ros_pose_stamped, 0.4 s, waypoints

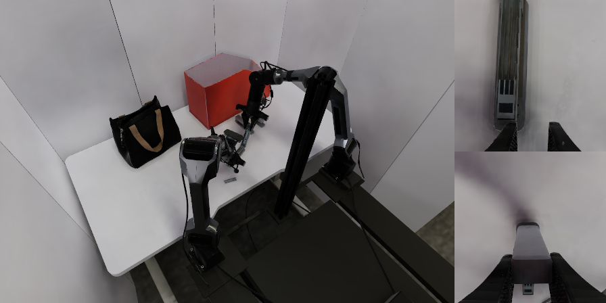R 336 -114 103, -15 28 -95, -91 -40 3, 23. L 252 28 58, 18 -41 -90, -91 -41 1, 19. Camera -331 437 992, 53 -35 -78, -55 -84 0
right_pose: {position: {x: 0.3363, y: -0.1137, z: 0.1028}, orientation: {x: -0.826, y: 0.541, z: 0.140, w: 0.076}}
right_gripper: {position: 0.0228}
left_pose: {position: {x: 0.2523, y: 0.0277, z: 0.0575}, orientation: {x: 0.818, y: -0.529, z: 0.189, w: 0.126}}
left_gripper: {position: 0.0187}

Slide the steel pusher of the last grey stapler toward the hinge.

right_pose: {position: {x: 0.3365, y: -0.1137, z: 0.1027}, orientation: {x: -0.826, y: 0.541, z: 0.140, w: 0.076}}
right_gripper: {position: 0.0171}
left_pose: {position: {x: 0.2600, y: 0.0206, z: 0.0505}, orientation: {x: 0.816, y: -0.531, z: 0.190, w: 0.129}}
left_gripper: {position: 0.0190}
